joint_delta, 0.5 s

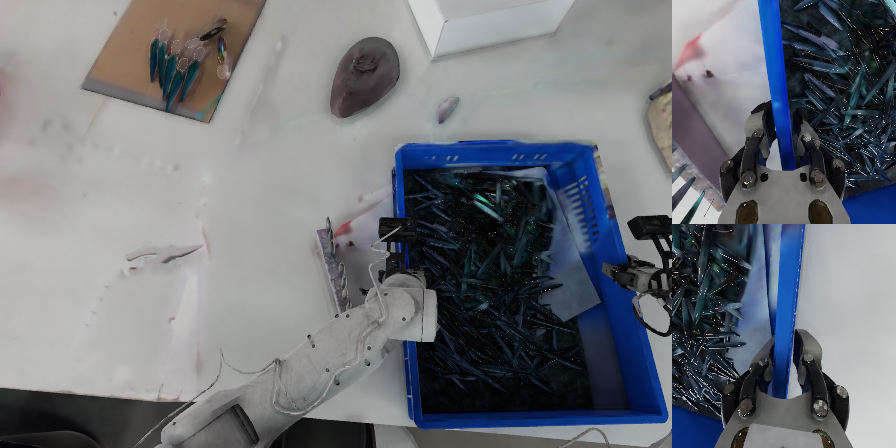R joints -45 -42 80 -38 -42 -43 57, 494 -560 60, 46 24 -85, 20 -97 -16, 21. L joints 53 -110 -41 -62 69 51 -53, 453 -140 63, 51 -14 -85, 0 -99 17, 22. Camera 231 -16 916, 34 3 -94, 9 -100 0

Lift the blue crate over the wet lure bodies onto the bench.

R480517523438540542554479 L465509501491500491453478
